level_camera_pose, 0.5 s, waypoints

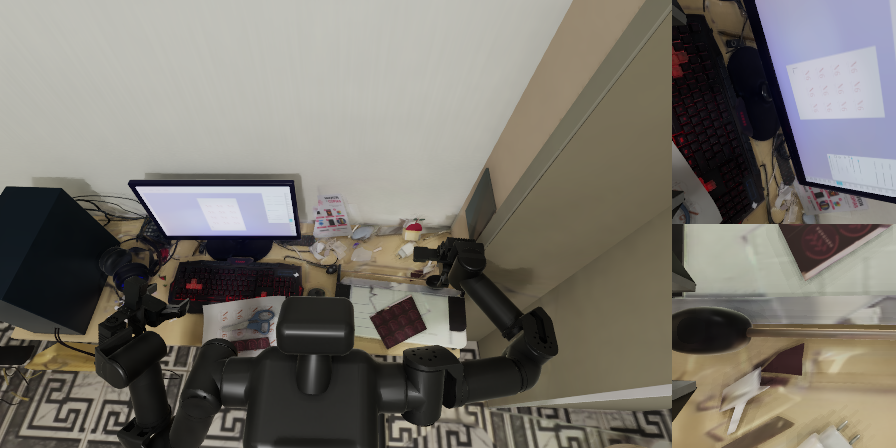R 373 1178 504, 0 100 1, 10 0 100, 65. L -470 1002 376, 32 58 75, 92 2 -40, 107. Camera 1281, 0 85 52, 100 0 0
R593795376500600501510500600065 L383751344532558575592502460107

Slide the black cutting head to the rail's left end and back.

R593806375500600499509501600066
